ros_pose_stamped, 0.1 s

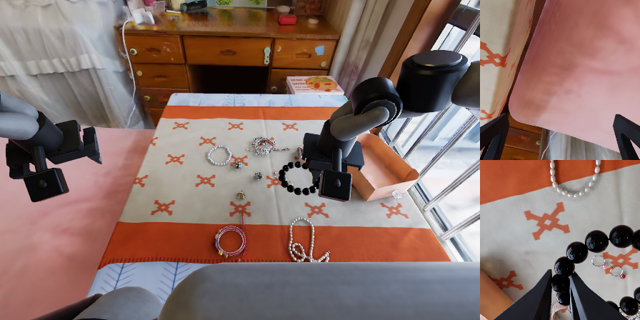R 347 -108 80, -1 1 -100, 26 97 0, 15. L 362 400 106, 23 10 -97, -43 90 -1, 89. Base. Camera 65 61 438, 69 -1 -73, -1 -100 0
right_pose: {position: {x: 0.3465, y: -0.1082, z: 0.0799}, orientation: {x: -0.129, y: -0.992, z: -0.002, w: 0.004}}
right_gripper: {position: 0.0148}
left_pose: {position: {x: 0.3615, y: 0.3997, z: 0.1057}, orientation: {x: -0.220, y: 0.967, z: 0.024, w: 0.123}}
left_gripper: {position: 0.0891}
base: {forward: 0.0000, left: 0.0000, turn_left: 0.000}

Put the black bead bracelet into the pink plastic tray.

right_pose: {position: {x: 0.3592, y: -0.1317, z: 0.0859}, orientation: {x: -0.166, y: -0.986, z: -0.001, w: 0.005}}
right_gripper: {position: 0.0093}
left_pose: {position: {x: 0.3613, y: 0.3995, z: 0.1059}, orientation: {x: -0.219, y: 0.967, z: 0.023, w: 0.124}}
base: {forward: -0.0003, left: 0.0002, turn_left: 0.000}
